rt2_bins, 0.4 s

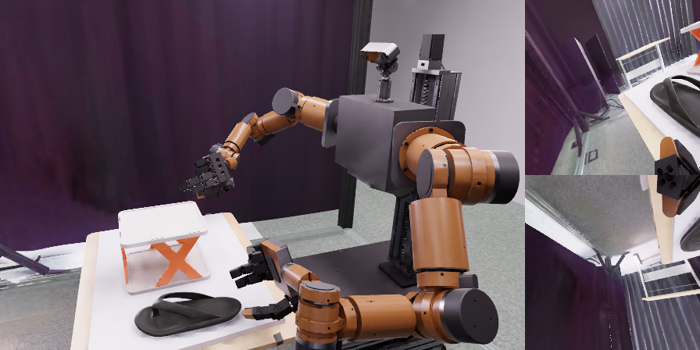R 658 -378 119, 76 -25 -60, -65 -42 -64, 115, tips -95 -58 161, -151 -178 143, -128 -201 141, -37 -90 43, -19 -109 35. L 650 339 98, 87 2 -49, 16 -96 24, 115, tips -95 59 160, -151 180 143, -127 202 141, -37 90 43, -18 109 36. Base. Camera 858 1121 729, -30 -89 -34, -95 32 0

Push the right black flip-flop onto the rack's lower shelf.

0 140 138 119 89 138 153 61 128 128 128 128 128 128 128 128 128 128 128 128 128 128 128 135 117 120 122 131 131 62 128 128 128 128 128 128 128 128 128 128 128 128 128 128 128 128 128 128
